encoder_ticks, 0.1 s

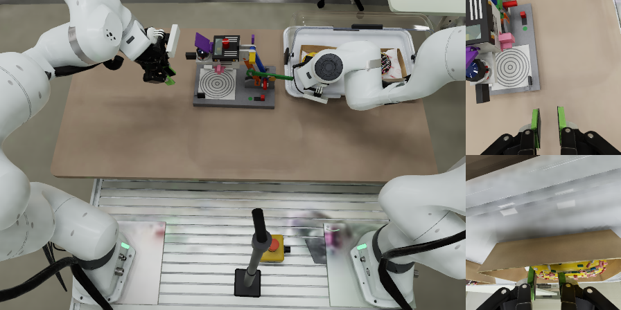R joints -51 28 71 -131 -101 138 -68, 605 -272 37, 64 -19 -75, 28 96 0, 31. L joints -22 -24 9 -139 -26 122 96, 419 216 202, -1 -42 -91, -100 8 -3, 26. Camera -208 25 1051, 42 1 -91, 2 -100 0
1464,2372,2851,561,896,3617,1275,31,1798,1772,2149,470,1757,3440,3137,26

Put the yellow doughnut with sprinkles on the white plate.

1436,2346,2879,558,931,3630,1253,0,1806,1766,2155,469,1762,3428,3139,26
